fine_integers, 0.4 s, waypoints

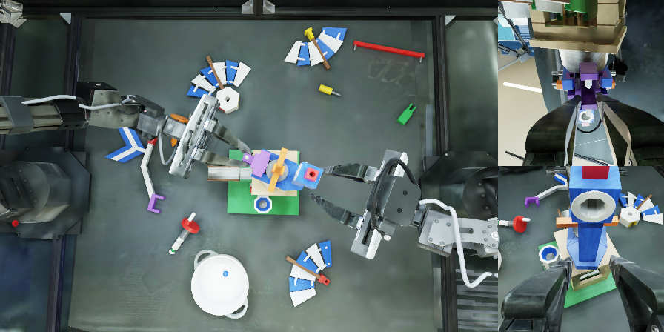R 19 -108 212, 30 81 -50, 94 -34 1, 33. L 65 14 176, -36 -93 0, 93 -36 -1, 13. Camera 2 -4 694, 9 2 -100, 1 -100 -2
1885,-10759,21244,-18949,-13322,-11087,3346,6528,1434,17613,14729,10146,-14846,1326

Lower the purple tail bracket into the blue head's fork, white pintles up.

1896,-10747,21236,-18969,-13305,-11077,3410,6333,1473,16597,14967,10277,-14815,0
